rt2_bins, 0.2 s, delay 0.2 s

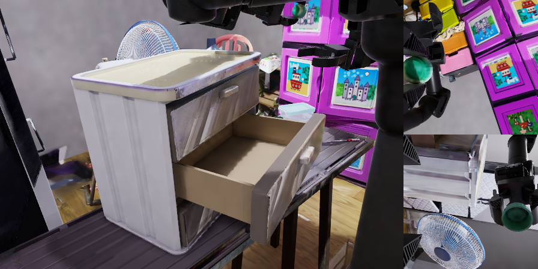R 347 -106 299, 46 89 2, 88 -45 17, 87. L 359 -79 441, -8 -98 -16, -36 -12 93, 38. Camera -162 733 457, 72 -57 -40, -64 -77 -7

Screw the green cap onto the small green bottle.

0 126 132 104 123 136 112 19 128 128 128 128 128 128 179
